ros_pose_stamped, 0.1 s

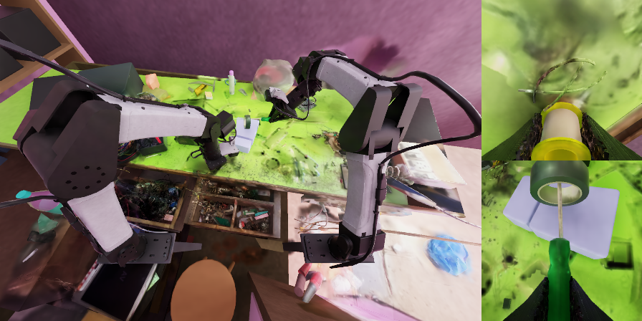R 452 -129 118, -6 59 -80, 100 9 -1, 17. L 288 97 13, 0 0 -100, -86 -50 0, 34. Camera 6 7 544, 50 -2 -86, 0 -100 3
right_pose: {position: {x: 0.4523, y: -0.1285, z: 0.1177}, orientation: {x: -0.643, y: -0.698, z: -0.208, w: 0.235}}
right_gripper: {position: 0.0174}
left_pose: {position: {x: 0.2885, y: 0.0966, z: 0.0131}, orientation: {x: -0.867, y: 0.498, z: 0.000, w: 0.001}}
left_gripper: {position: 0.0344}

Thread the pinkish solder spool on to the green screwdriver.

right_pose: {position: {x: 0.4524, y: -0.1284, z: 0.1177}, orientation: {x: -0.643, y: -0.698, z: -0.208, w: 0.235}}
right_gripper: {position: 0.0000}
left_pose: {position: {x: 0.2908, y: 0.0953, z: 0.0326}, orientation: {x: -0.857, y: 0.511, z: -0.048, w: -0.046}}
left_gripper: {position: 0.0000}
